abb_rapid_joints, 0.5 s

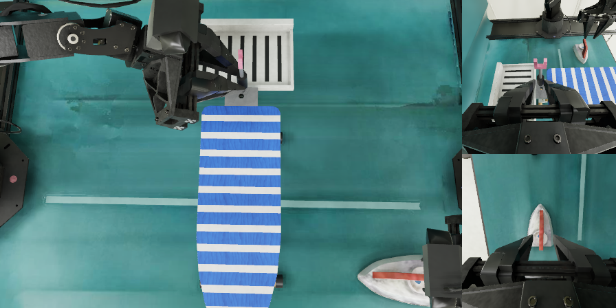R joints 52 -23 50 -21 53 65, -153 -269 120, 2 35 -94, 100 -5 0, 31. L joints 18 -9 26 -43 22 52, 87 7 258, -1 -84 -54, -100 2 -1, 12. Camera -164 5 799, 27 1 -96, 0 -100 -1
T_ROB_R: MoveAbsJ [51.7,-22.9,50.1,-21.3,52.8,65.3], vmax, fine, tool0;
T_ROB_R: g_MoveTo 30.9;
T_ROB_L: MoveAbsJ [17.6,-8.6,25.9,-43.4,22.2,51.9], vmax, fine, tool0;
T_ROB_L: g_MoveTo 12.1;

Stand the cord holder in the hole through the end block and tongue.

T_ROB_R: g_MoveTo 31.8;
T_ROB_L: MoveAbsJ [17.5,-7.5,26.9,-43.5,22.0,52.0], vmax, fine, tool0;
T_ROB_L: g_MoveTo 0.0;
